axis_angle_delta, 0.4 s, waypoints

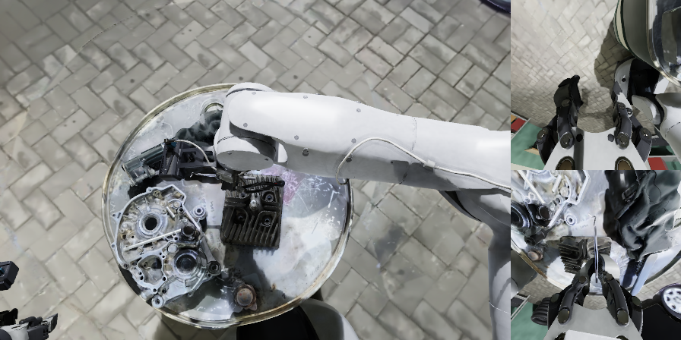R 473 -8 127, 8 21 -98, 92 -40 -1, 5. L 319 396 133, 18 9 -98, -16 -98 -12, 53. Camera 277 -7 765, 28 -9 -96, -32 -95 -1

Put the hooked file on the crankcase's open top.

right position: -4.0 14.3 -0.3; rotation: 0.17 -0.06 0.98 21.8; gripper: 0.0
left rotation: 0.15 -0.93 0.34 0.1; gripper: 5.2
